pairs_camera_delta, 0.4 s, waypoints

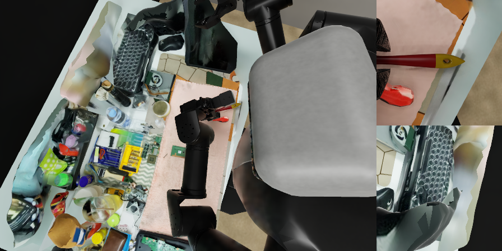R 20 -422 739, -81 14 57, -3 -98 19, 92. L 131 -68 871, 46 -4 89, 28 95 -10, 20. Camera 866, 0 -20 -98

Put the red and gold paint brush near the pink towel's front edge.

L: position x=+1 y=+1 z=+10 rotation rx=-0.5 ry=-0.1 rz=+1.2 grip=-12
